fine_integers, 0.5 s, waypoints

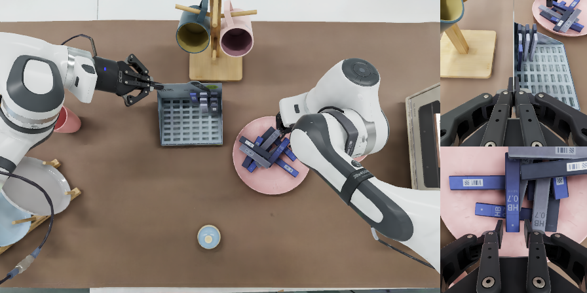R 555 -197 31, -23 16 -96, 63 77 -3, 32. L 683 157 131, 1 -77 -63, -100 -1 0, 3. Camera 439 -1 854, 12 0 -99, -1 -100 0
55507,-19706,3105,-9702,-26933,-1047,3166,68287,15733,13088,17071,-16860,8082,324

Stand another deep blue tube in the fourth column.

55875,-19955,3303,-9773,-27012,-942,3098,68302,15974,12715,17083,-16955,7875,13
